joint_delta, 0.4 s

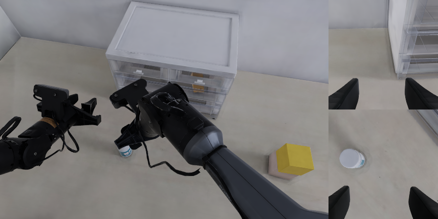R joints 40 112 -95 1 56 -1, 321 52 162, 23 26 -94, 74 -67 -1, 65. L joints -17 88 -27 -20 -29 14, 378 244 151, 89 -4 -46, -4 -100 -1, 49. Camera 104 -43 634, 51 11 -85, 21 -98 0

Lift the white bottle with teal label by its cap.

R571587388490529511500 L651425550710546366501
